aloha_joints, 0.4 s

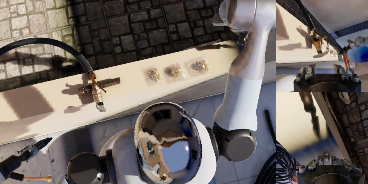R joints -115 -74 17 95 83 -25 -28, 364 -499 14, -21 -43 -88, 90 -44 0, 17. L joints 161 -40 -93 -103 -79 35 78, 151 365 139, 40 -85 -34, -14 -43 89, 49. Camera -1 67 1396, 19 -5 -98, -23 -97 0
[2.807, -0.694, -1.618, -1.803, -1.385, 0.612, 1.356, 0.48, -2.013, -1.291, 0.298, 1.666, 1.443, -0.444, -0.496, 0.16]

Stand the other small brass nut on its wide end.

[2.807, -0.694, -1.618, -1.803, -1.385, 0.612, 1.356, 0.48, -1.836, -1.139, 0.218, 1.729, 1.415, -0.276, -0.482, 0.03]
